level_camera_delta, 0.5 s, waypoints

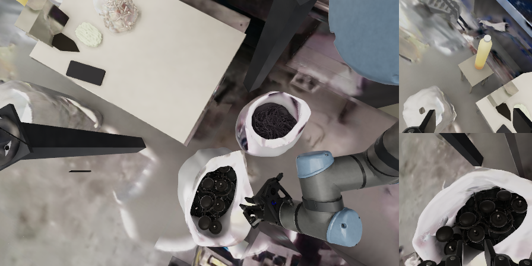R 86 731 -185, -55 83 -7, 63 47 62, 28. L -870 153 321, -21 88 42, 88 -2 48, 88. Camera 861, -9 99 7, 100 9 0

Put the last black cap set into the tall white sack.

done
